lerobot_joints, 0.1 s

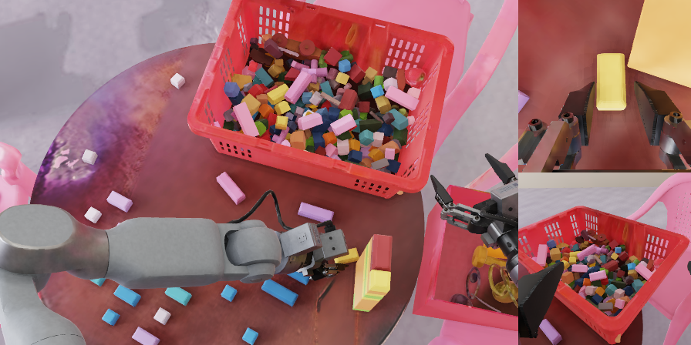R joints -98 62 71 135 40 -33 -26, 419 -321 326, 93 28 -25, 29 -96 -1, 98. L joints -12 -70 87 -99 -69 20 -5, 359 -162 21, 9 -64 -76, -99 -14 0, 36. Camera 74 34 1223, 38 -4 -93, -9 -100 0
{"right_j1.pos": -98.0, "right_j2.pos": 62.2, "right_j3.pos": 71.5, "right_j4.pos": 135.4, "right_j5.pos": 39.6, "right_j6.pos": -32.9, "right_j7.pos": -25.6, "right_grip.pos": 100, "left_j1.pos": -12.1, "left_j2.pos": -69.5, "left_j3.pos": 86.5, "left_j4.pos": -98.6, "left_j5.pos": -69.2, "left_j6.pos": 20.5, "left_j7.pos": -4.8, "left_grip.pos": 36}

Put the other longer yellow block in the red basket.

{"right_j1.pos": -98.0, "right_j2.pos": 62.2, "right_j3.pos": 71.5, "right_j4.pos": 135.4, "right_j5.pos": 39.6, "right_j6.pos": -32.9, "right_j7.pos": -25.6, "right_grip.pos": 100, "left_j1.pos": -11.7, "left_j2.pos": -69.7, "left_j3.pos": 86.6, "left_j4.pos": -97.8, "left_j5.pos": -69.1, "left_j6.pos": 20.2, "left_j7.pos": -4.8, "left_grip.pos": 0}
